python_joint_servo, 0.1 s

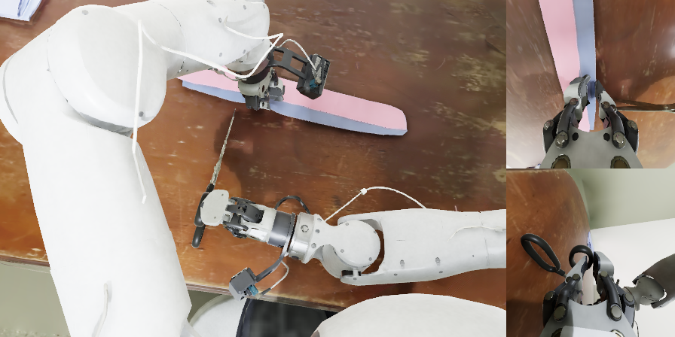R joints -23 -84 -31 -87 -113 29 13, 237 261 105, 14 99 -4, 17 2 98, 10. L joints -19 -64 53 -72 30 -44 -2, 463 183 49, -4 -31 -95, -99 14 0, 8. Camera 115 221 850, 26 -4 -97, 13 -99 7
right.servo_j([-0.407, -1.471, -0.533, -1.521, -1.980, 0.500, 0.224])
right.gripper.move(0.010)
left.servo_j([-0.337, -1.111, 0.933, -1.265, 0.517, -0.764, -0.042])
left.gripper.move(0.008)

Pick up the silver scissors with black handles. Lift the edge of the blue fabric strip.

right.gripper.move(0.000)
left.servo_j([-0.339, -1.114, 0.939, -1.265, 0.515, -0.762, -0.037])
left.gripper.move(0.000)
